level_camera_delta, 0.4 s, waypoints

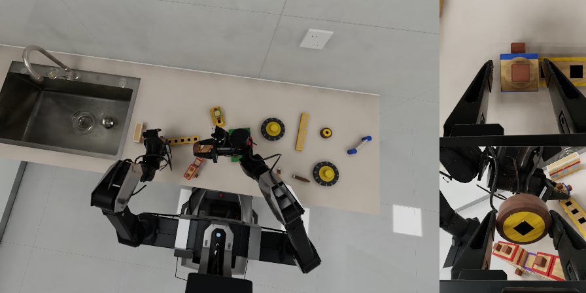R -88 752 132, -99 15 1, 8 50 86, 51. L -284 911 194, -7 76 65, 99 -1 12, 47. Camera 950, -1 98 19, 100 1 0

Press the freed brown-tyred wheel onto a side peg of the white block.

R512498498500503497459 L500486494498500500501
